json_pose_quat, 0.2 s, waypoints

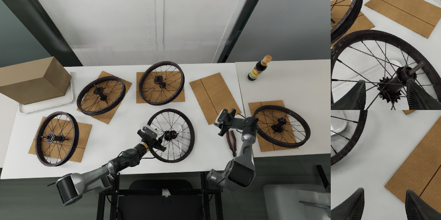R 302 -330 171, 36 40 -84, 83 -55 9, 44. L 227 3 221, 60 -52 -61, -60 -79 9, 44. Camera 0 -10 1193, 34 -2 -94, -3 -100 1
{"right": {"position": [0.302, -0.330, 0.171], "rotation": [0.093, -0.839, -0.466, -0.265], "gripper": 0.044}, "left": {"position": [0.227, 0.003, 0.221], "rotation": [0.178, 0.856, -0.267, 0.406], "gripper": 0.044}}

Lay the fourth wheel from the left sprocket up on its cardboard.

{"right": {"position": [0.305, -0.333, 0.174], "rotation": [0.125, -0.874, -0.369, -0.290]}, "left": {"position": [0.223, -0.023, 0.212], "rotation": [0.095, 0.861, -0.329, 0.376]}}
